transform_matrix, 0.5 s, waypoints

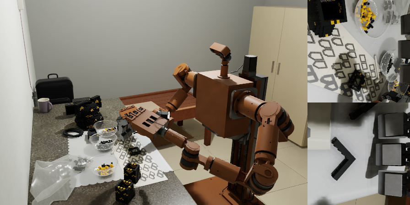R 467 -418 14, -4 2 -100, 81 58 -2, 37, tips -135 -54 129, -136 -96 126, -114 -125 126, -91 -150 114. L 519 72 226, -23 -30 -93, 95 -28 -15, 78, tips -134 52 135, -170 140 128, -145 168 127, -119 192 115. Base. Head -9 43. Camera 1017 1283 868, -38 -86 -34, -91 40 0
right matrix: -0.581 0.812 -0.044 0.467 0.812 0.583 0.023 -0.418 0.044 -0.022 -0.999 0.014; gripper: 0.037; thumb: -0.135 -0.054 0.129; index: -0.136 -0.096 0.126; middle: -0.114 -0.125 0.126; ring: -0.091 -0.150 0.114
left matrix: 0.213 0.949 -0.231 0.519 0.913 -0.278 -0.300 0.072 -0.349 -0.147 -0.926 0.226; gripper: 0.078; thumb: -0.134 0.052 0.135; index: -0.170 0.140 0.128; middle: -0.145 0.168 0.127; ring: -0.119 0.192 0.115
base: 0.000 0.000 0.000
head: -0.149 0.749

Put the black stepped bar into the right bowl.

right matrix: -0.585 0.811 -0.022 0.468 0.810 0.585 0.048 -0.419 0.052 0.010 -0.999 0.009; gripper: 0.024; thumb: -0.136 -0.057 0.127; index: -0.121 -0.083 0.120; middle: -0.100 -0.112 0.122; ring: -0.081 -0.140 0.110
left matrix: 0.212 0.950 -0.229 0.519 0.913 -0.276 -0.299 0.072 -0.348 -0.146 -0.926 0.226; gripper: 0.077; thumb: -0.133 0.051 0.135; index: -0.171 0.140 0.127; middle: -0.145 0.167 0.127
head: -0.149 0.746
